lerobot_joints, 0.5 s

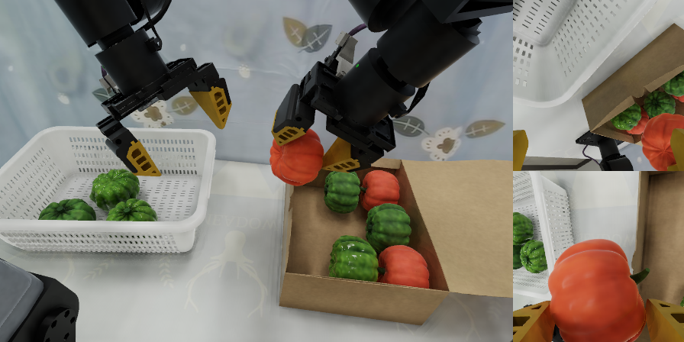R joints 34 74 64 -53 -15 40, 227 -24 186, 21 46 -86, 0 -88 -47, 56. L joints -7 82 71 -79 26 -53, 224 126 180, -5 -43 -90, 72 -64 27, 93. Camera -70 16 405, 75 5 -66, 9 -99 3
{"right_j1.pos": 33.7, "right_j2.pos": 73.9, "right_j3.pos": 63.9, "right_j4.pos": -53.4, "right_j5.pos": -15.4, "right_j6.pos": 40.1, "right_grip.pos": 61, "left_j1.pos": -7.4, "left_j2.pos": 81.7, "left_j3.pos": 71.5, "left_j4.pos": -79.1, "left_j5.pos": 25.9, "left_j6.pos": -53.3, "left_grip.pos": 99}

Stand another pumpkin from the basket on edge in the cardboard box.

{"right_j1.pos": 33.4, "right_j2.pos": 80.2, "right_j3.pos": 71.3, "right_j4.pos": -67.5, "right_j5.pos": -3.8, "right_j6.pos": 36.4, "right_grip.pos": 49, "left_j1.pos": -4.0, "left_j2.pos": 80.8, "left_j3.pos": 67.1, "left_j4.pos": -80.3, "left_j5.pos": 9.8, "left_j6.pos": -25.7, "left_grip.pos": 100}
